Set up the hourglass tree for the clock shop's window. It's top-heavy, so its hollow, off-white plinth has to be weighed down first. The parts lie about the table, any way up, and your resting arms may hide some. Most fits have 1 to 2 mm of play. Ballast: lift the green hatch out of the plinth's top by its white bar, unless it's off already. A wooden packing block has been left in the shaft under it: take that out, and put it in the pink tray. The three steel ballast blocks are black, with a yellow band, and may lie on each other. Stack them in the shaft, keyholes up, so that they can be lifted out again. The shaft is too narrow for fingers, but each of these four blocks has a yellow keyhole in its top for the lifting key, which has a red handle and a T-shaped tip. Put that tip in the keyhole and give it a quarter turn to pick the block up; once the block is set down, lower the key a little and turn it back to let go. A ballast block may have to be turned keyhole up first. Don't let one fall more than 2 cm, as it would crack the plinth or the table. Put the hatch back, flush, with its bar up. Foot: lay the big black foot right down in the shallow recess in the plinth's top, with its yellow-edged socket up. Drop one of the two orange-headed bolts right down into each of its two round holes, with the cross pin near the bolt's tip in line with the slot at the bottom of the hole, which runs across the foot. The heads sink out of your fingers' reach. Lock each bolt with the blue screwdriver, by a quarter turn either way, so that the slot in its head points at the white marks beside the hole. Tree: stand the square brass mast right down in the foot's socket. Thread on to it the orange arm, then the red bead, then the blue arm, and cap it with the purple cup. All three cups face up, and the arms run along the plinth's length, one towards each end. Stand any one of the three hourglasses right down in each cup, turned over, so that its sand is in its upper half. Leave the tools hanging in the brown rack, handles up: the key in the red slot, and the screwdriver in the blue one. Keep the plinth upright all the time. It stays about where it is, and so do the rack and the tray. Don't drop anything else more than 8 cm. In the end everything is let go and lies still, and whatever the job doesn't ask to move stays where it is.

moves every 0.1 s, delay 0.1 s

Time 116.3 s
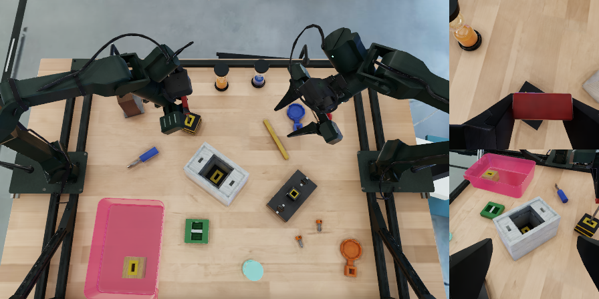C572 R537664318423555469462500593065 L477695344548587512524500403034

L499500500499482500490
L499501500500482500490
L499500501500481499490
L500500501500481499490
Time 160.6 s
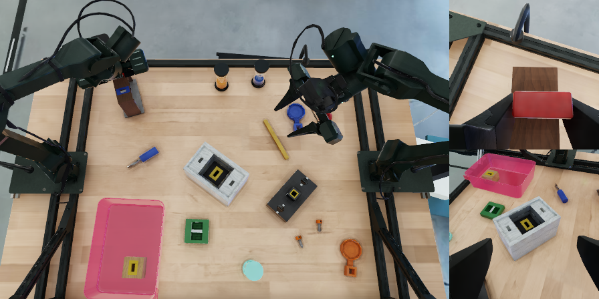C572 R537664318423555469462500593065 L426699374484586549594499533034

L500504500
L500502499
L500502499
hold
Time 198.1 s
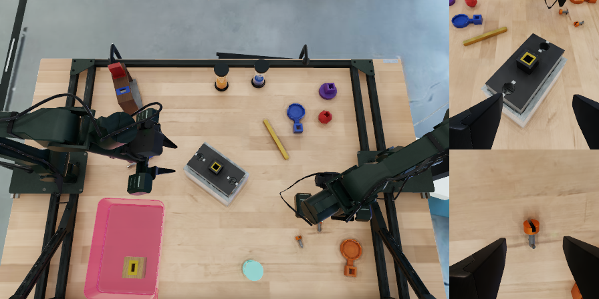C572 R572722273500598481600500497043 L475675300571570499499499400055

R500513498
R500513498500500498500
R500513498500500498500
R500512499499500498500
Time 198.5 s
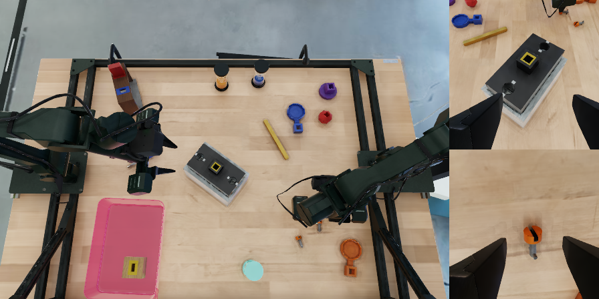C572 R572727272502598480600498498043 L475675300571570499499499400055

R501510499
R500508499
R501507499
R501506500
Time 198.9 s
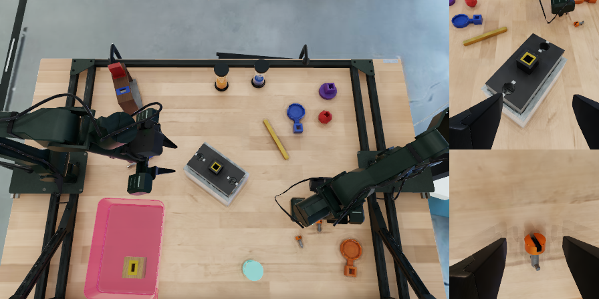C572 R571731271503598479600496497043 L475675300571570499499499400055

R501504500
R501502500
R501501500501500500460
R501501501501500500460
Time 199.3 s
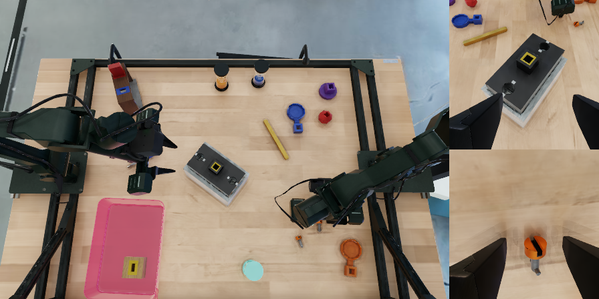C572 R572732271503598479600496498037 L475675300571570499499499400055

R500501501500500499470
R500500501500500499484
R500500501500500500484
R500501501501500500484
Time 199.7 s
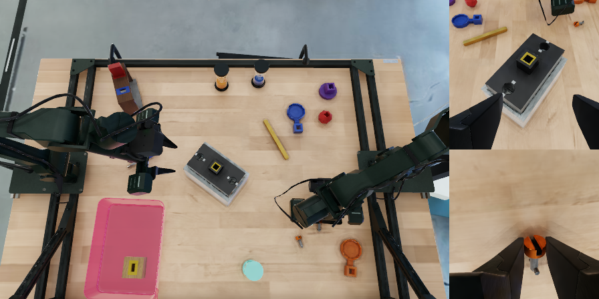C572 R572732271504598479600495497016 L475675300571570499499499400055

R501496500
R500490500
R500487500
R500487500
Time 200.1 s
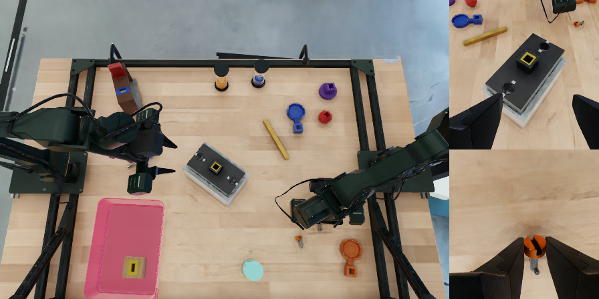C572 R572729271504598480600496498016 L475675300571570499499499400055

R500488500
R500488501
R500488501
R500488500
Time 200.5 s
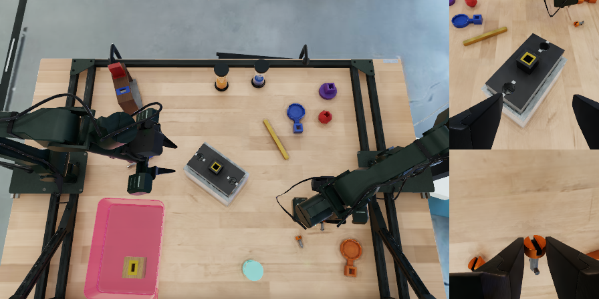C572 R572724271504598480600495498016 L475675300571570499499499400055

R501493500
R500497500
hold
hold
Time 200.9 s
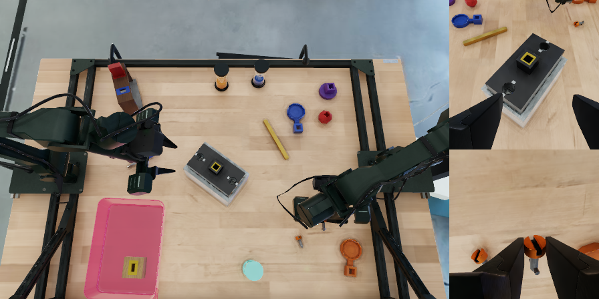C572 R572722271504598480600496498016 L475675300571570499499499400055

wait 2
R501500501499498501490
R501499501497493505490
R502499502495487510490
R502498502493480515490
R502498502493477518490
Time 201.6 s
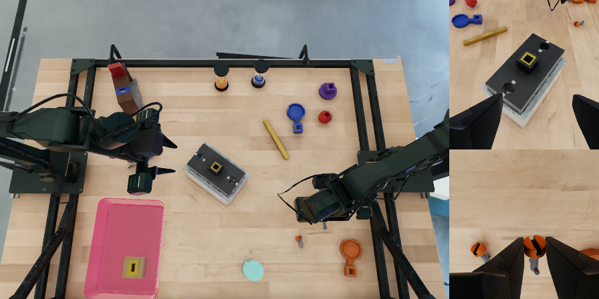C572 R572721271497597475599505510016 L475675300571570499499499400055

R502499502494476520490
R502499502496476521490
R502500503497479519490
R502501502498483516490
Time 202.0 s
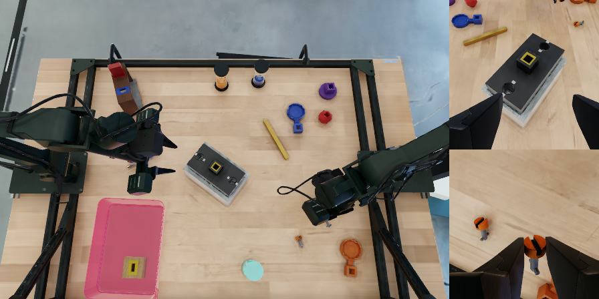C572 R573720272481592464586533539016 L475675300571570499499499400055

R501500501499490510490
R501500500500496504490
hold
hold
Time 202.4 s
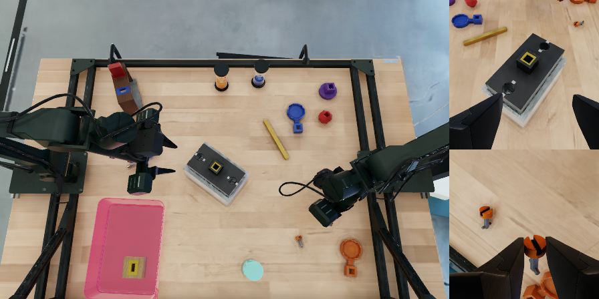C572 R573720272475588460575543549016 L475675300571570499499499400055

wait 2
R498500500
R494498498499498503490
R488495497499495506490
R483493496498492509490
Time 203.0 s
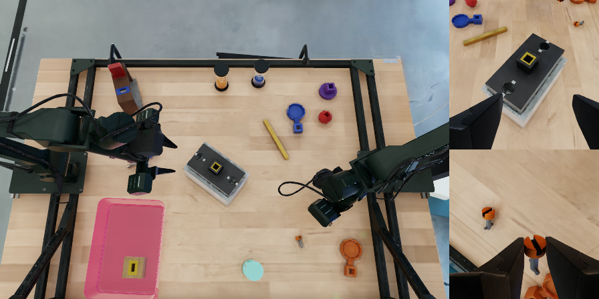C572 R572720272474588459574545550016 L475675300571570499499499400055

R478492495498490511490
R472490495499489515490
R467487496500488518490
R464485498500487520490
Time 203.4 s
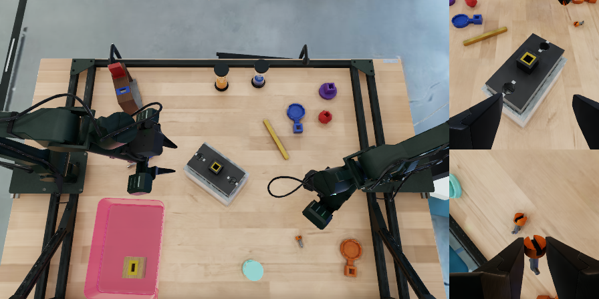C572 R562716270465581454558558558016 L475675300571570499499499400055

R461484500501486522490
R460482503503485524490
R458481505505485527490
R457481509507486528490
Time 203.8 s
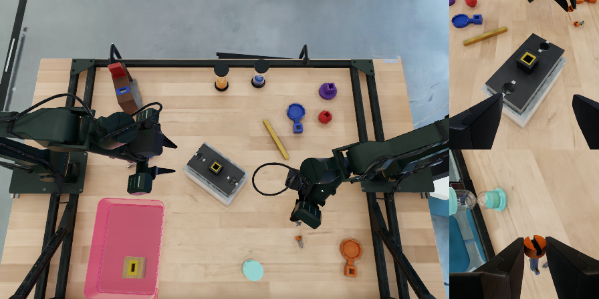C572 R547710270451569447525569568016 L475675300571570499499499400055

R458481512509486529490
R460480514511487529490
R462481516512488530490
R464481519514490530490
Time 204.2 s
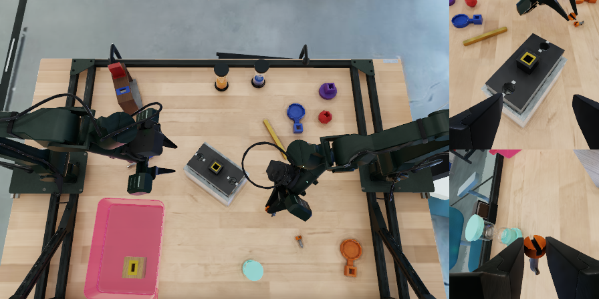C572 R531702275437553444484562577016 L475675300571570499499499400055

R467482521514491528490
R471483522515492527490
R475485521515493525490
R478486520515494523490
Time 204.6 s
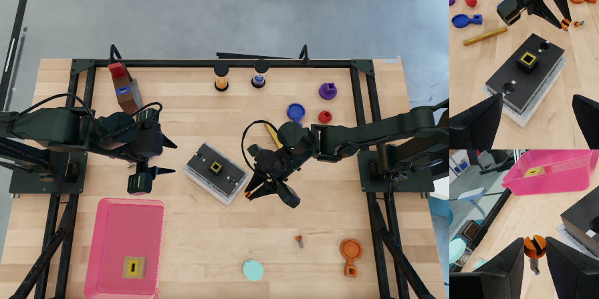C572 R519697282427539444458539582016 L475675300571570499499499400055

R481488519514496520490
R485491516512497517490
R489493513510497514490
R492495510508498510490
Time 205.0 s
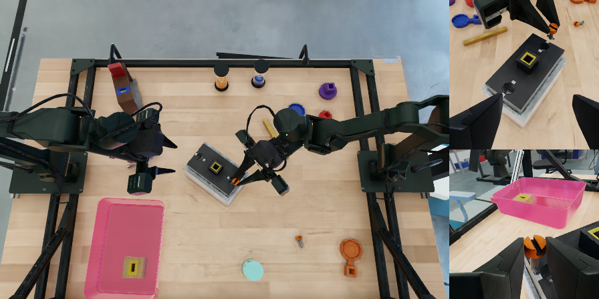C572 R511692290421528445445509583016 L475675300571570499499499400055

R495497506505499506490
R498499502
hold
hold
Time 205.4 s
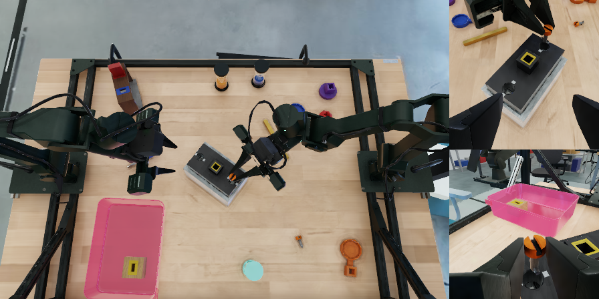C572 R509691292420524446443497582016 L475675300571570499499499400055

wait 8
R500502500
R500504500499499501490
R501506500
R501506500500498500490
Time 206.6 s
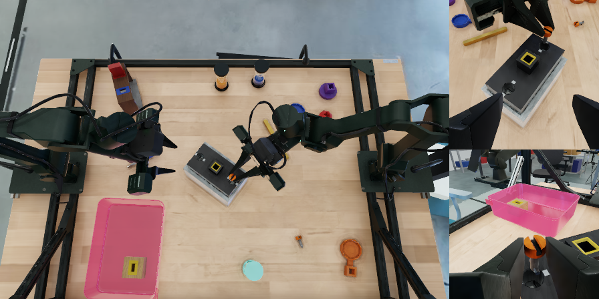C572 R509692292420523445443497582016 L475675300571570499499499400055

R500505499
R500504500
R500504500
R500504500
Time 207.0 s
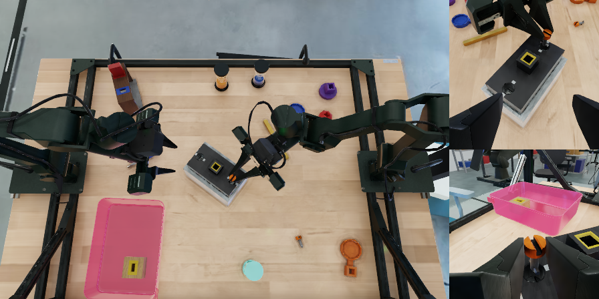C572 R509694292421523444442497581016 L475675300571570499499499400055

R500504499
R501504500
R501504500
R500504500
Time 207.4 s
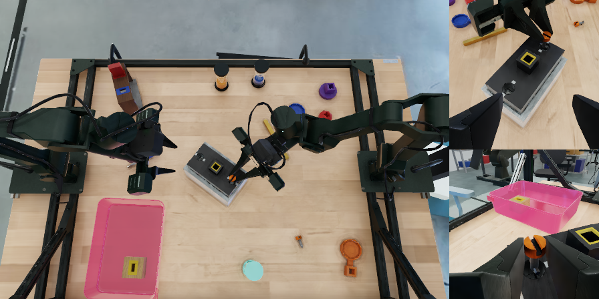C572 R509695292421523444442497581016 L475675300571570499499499400055

R500504500
R500504500
R500503500
R500503500
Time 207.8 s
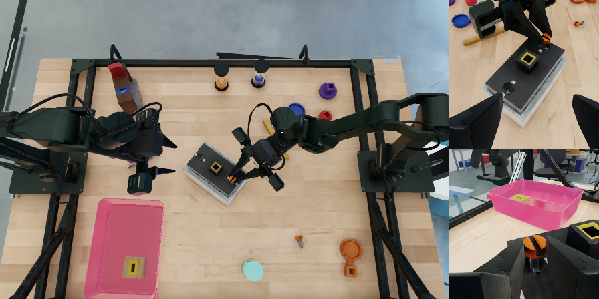C572 R509696292421523444442497581016 L475675300571570499499499400055

R501504500
R501503499
R501503500
R500502499
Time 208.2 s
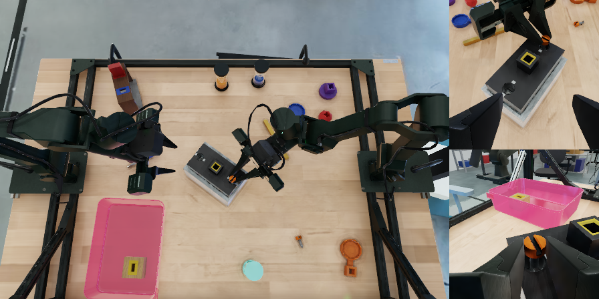C572 R509697292421523444442497581016 L475675300571570499499499400055

R500503500
R500503500
R500502500
R500503500
